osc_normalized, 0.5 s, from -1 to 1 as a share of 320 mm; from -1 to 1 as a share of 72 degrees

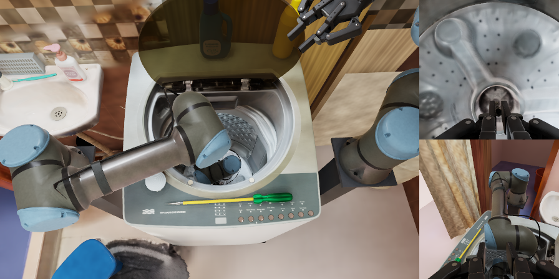R 119 -173 399, -39 72 -57, 88 47 0, 32. L 119 -19 -557, 11 19 -97, 87 -50 0, 11. Camera -274 5 824, 40 1 -92, -3 -100 -2

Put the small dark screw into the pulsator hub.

[0.000, 0.000, 0.000, 0.000, 0.000, 0.000, 0.26, -0.002, 0.003, -0.019, 0.000, 0.000, 0.000, 0.99]
